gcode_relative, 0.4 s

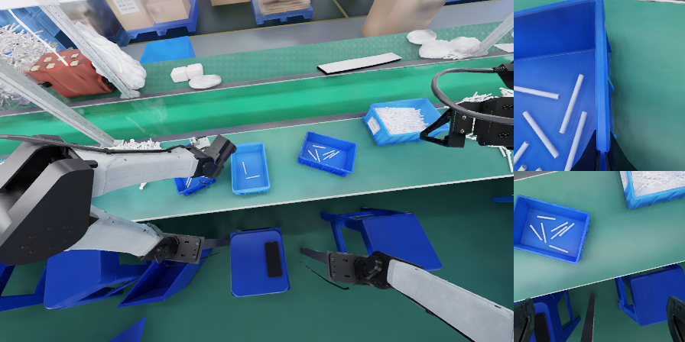R 274 -359 311, 46 -1 -89, -1 -100 1, 98. L 320 259 32, 48 50 -73, 54 -82 -21, 4. Camera 57 -7 562, 41 9 -91, 10 -99 -5

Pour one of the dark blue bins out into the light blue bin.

T2 G91 G1 X-7.3 Y2.2 Z40.7 A0.8 B1.6 C0.3 S0.0
